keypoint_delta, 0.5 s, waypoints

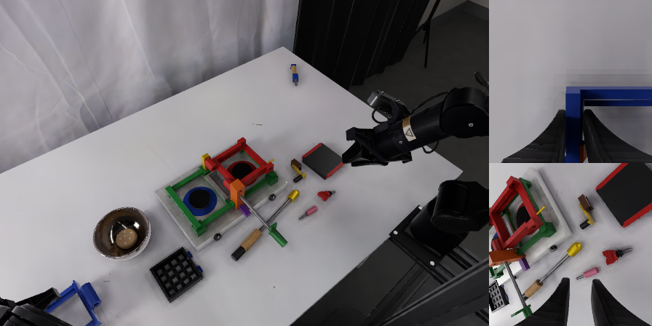R 225 519 411, -51 83 23, 86 51 6, 19. L -404 657 113, -10 99 12, 73 -1 68, 14. Camera 697, 0 79 61, 100 0 0

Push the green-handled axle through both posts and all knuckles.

R500500500504502500496498500 L498488499488500490509499509
